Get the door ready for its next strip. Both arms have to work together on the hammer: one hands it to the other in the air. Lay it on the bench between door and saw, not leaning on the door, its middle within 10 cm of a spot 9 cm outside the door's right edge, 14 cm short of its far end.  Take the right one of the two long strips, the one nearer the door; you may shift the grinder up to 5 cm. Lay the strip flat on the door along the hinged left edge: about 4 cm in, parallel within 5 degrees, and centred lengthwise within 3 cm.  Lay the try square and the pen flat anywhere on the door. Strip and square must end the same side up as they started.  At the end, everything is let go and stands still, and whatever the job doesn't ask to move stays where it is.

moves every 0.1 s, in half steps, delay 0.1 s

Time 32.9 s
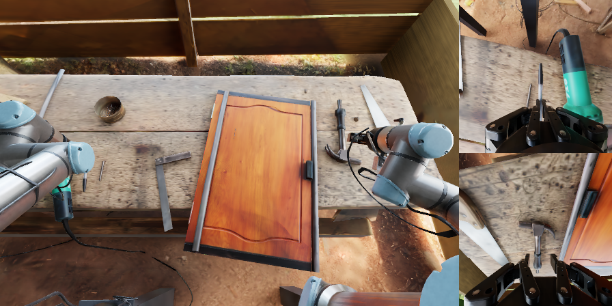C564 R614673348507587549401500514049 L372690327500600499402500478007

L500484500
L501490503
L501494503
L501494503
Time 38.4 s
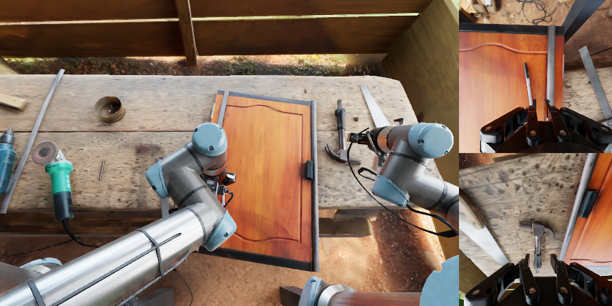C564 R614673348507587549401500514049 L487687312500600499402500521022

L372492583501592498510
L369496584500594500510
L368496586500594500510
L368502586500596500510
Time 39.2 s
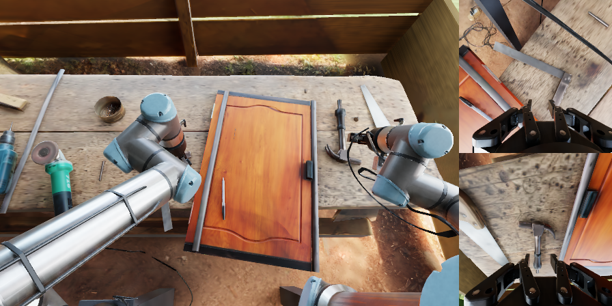C564 R614673348507587549401500514049 L455687332500600499446500584042

L401514564500570500507
L433510544500548500500
L457506529500530500500
L477502516500516500500
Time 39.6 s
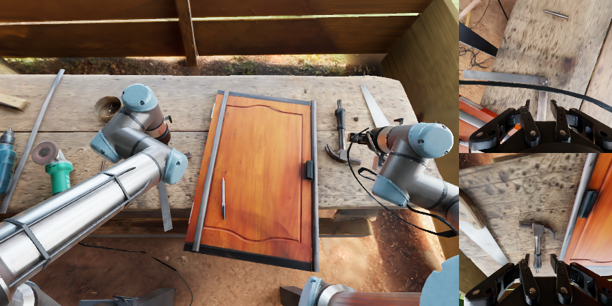C564 R614673348507587549401500514049 L445689339500600499470501595049

L489500510501508498500
L494500506
hold
hold
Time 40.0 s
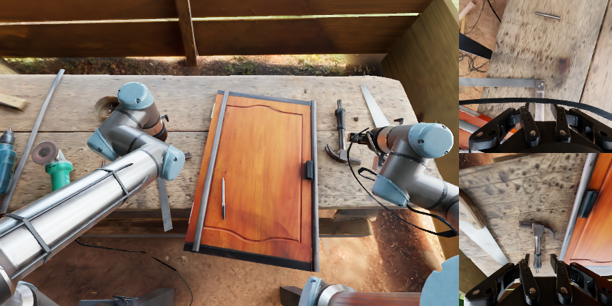C564 R614673348507587549401500514049 L443689340500600500473500596049

hold
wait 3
L501516498
L500530500
L499554502
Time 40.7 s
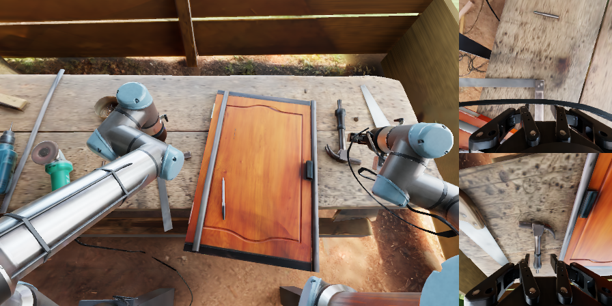C564 R614673348507587549401500514049 L443690340500600500473500596049

L497574501
L497574501
L497570501
L497556501
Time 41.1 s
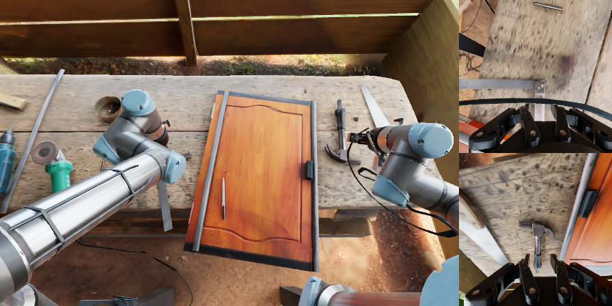C564 R614673348507587549401500514049 L443698341500600500473500596049

L499546502
L500530500
L500520500
L500510500500502500460
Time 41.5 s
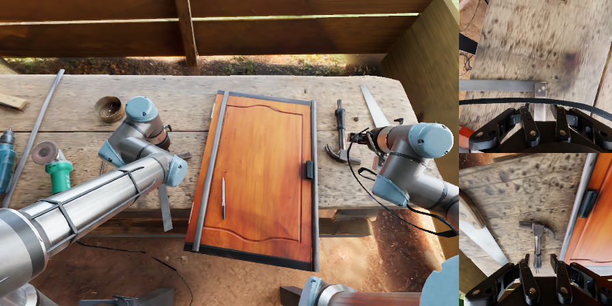C564 R614673348507587549401500514049 L443703341500600500473500596049

L500506500500502500460
L500502500500502500460
hold
L500484500500500500466
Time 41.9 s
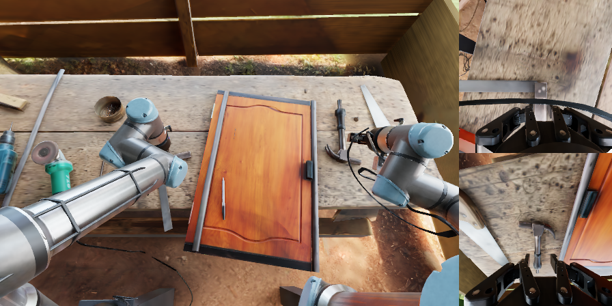C564 R614673348507587549401500514049 L443704341500600500474500597028

L500466500500500500472
L500434500499500502472
L501404503502500501472
L501400503
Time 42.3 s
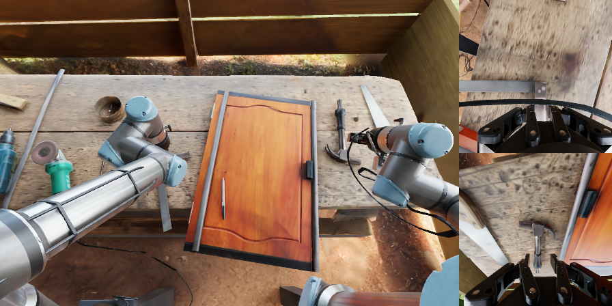C564 R614673348507587549401500514049 L443701340500600499474501597028

L501406503
L501430503
L502454501
L502472501
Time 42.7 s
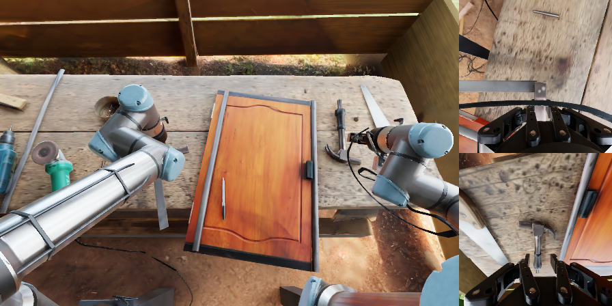C564 R614673348507587549401500514049 L442690340500600500474500597028

L503484502
L503488502
L502492504
L501492503
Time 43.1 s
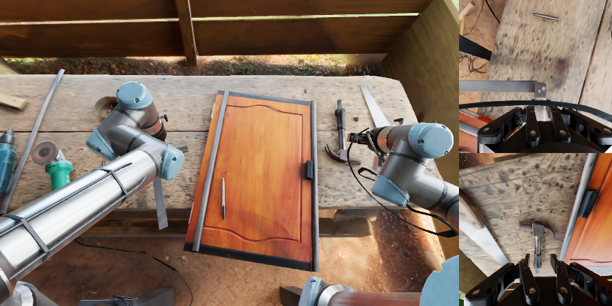C564 R614673348507587549401500514049 L443688340500600500474500597028

L501496503
hold
hold
hold
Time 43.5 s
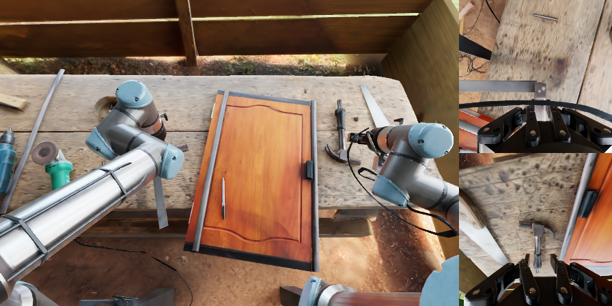C564 R614673348507587549401500514049 L443688341500600500474500596028

hold
L517498499500496500490
L536494500500494500490
L578486501500488500490
L613482502498482499490
L653484504498476499490
L683488505498472499490
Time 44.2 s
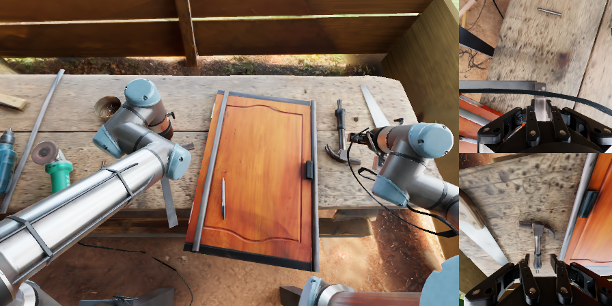C564 R614673348507587549401500514049 L453686341500600500468500595028

L702494505500470500490
L715500504499468502490
L717512504499468502490
L719522505499466502490
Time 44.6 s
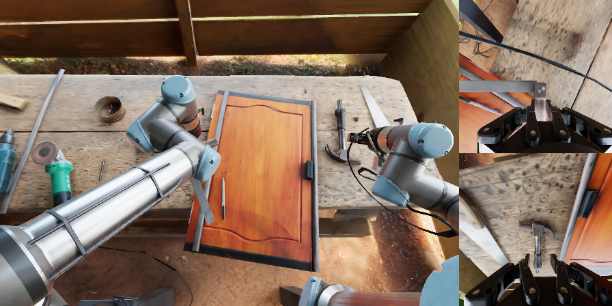C564 R614673348507587549401500514049 L477685342500600500456500590028

L703542504499468502490
L687558503500470500490
L639570500500478500490
L595576500500484500490
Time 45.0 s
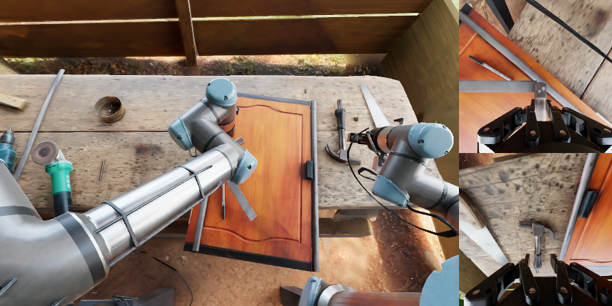C564 R614673348507587549401500514049 L501689343500600500445500584028

L556568498500490500490
L529560500
L514542500
L506528499
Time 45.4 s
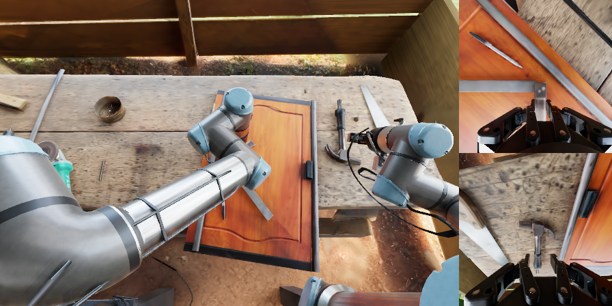C564 R614673348507587549401500514049 L508697343500600500442500581028

L501518498499500502521
L499512497497500501521
L498508496497500501521
L498506496497500501521
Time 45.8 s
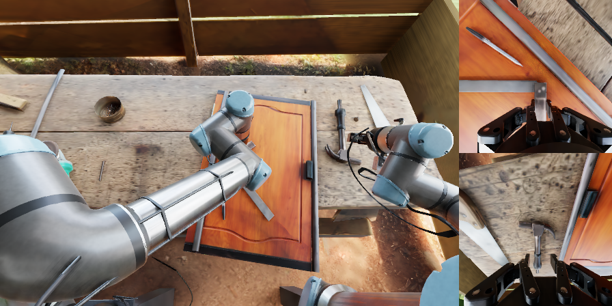C564 R614673348507587549401500514049 L508698343500600500442500581034

L498504499500500500515
L498504499
hold
hold
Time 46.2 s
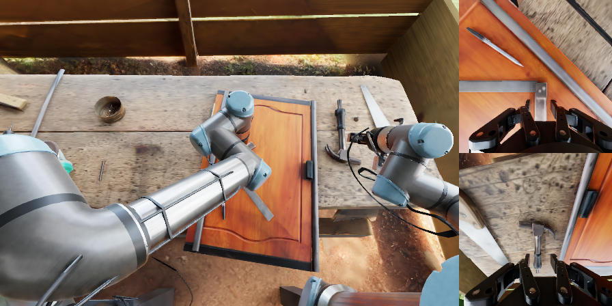C564 R614673348507587549401500514049 L508699343500600500441500581049

hold
hold
hold
hold
